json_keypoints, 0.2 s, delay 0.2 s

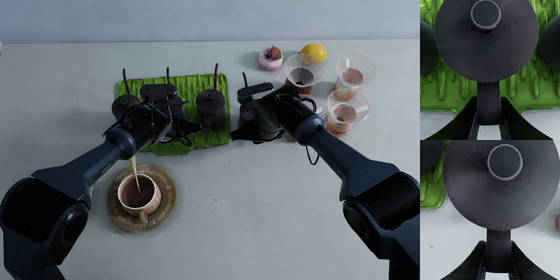R 406 -65 71, 21 6 -97, 30 -95 0, 17. L 408 161 78, 39 4 -92, 7 -100 -1, 17. Camera -1 6 862, 44 6 -90, 5 -100 -4
{"right": {"points": [379.8, -72.7, 187.7, 400.0, -47.2, 70.7, 411.0, -82.7, 70.8]}, "left": {"points": [360.6, 156.8, 187.9, 409.3, 142.5, 77.6, 406.6, 179.8, 77.9]}}

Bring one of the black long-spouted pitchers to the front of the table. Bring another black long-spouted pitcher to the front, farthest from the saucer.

{"right": {"points": [321.8, -81.4, 218.6, 347.4, -64.3, 102.2, 352.4, -83.7, 102.1]}, "left": {"points": [299.6, 135.3, 212.0, 349.5, 128.8, 102.7, 348.3, 148.8, 102.7]}}
